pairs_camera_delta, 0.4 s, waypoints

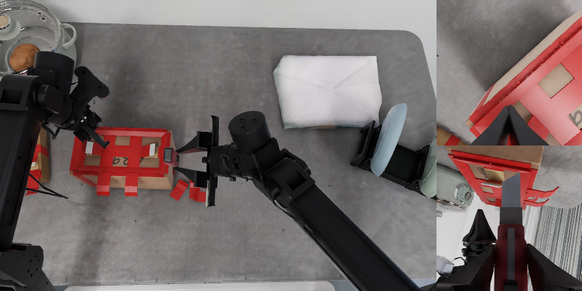R -79 30 652, -87 2 49, -5 99 -13, 28. L -278 -43 731, 9 14 99, 73 67 -17, 0. Camera 880, 5 -32 -95

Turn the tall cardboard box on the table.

R: position x=-9 y=+2 z=-1 rotation rx=+0.1 ry=+0.1 rz=-0.1 grip=-28 | L: position x=-29 y=-35 z=+22 rotation rx=-1.4 ry=-2.6 rz=+1.0
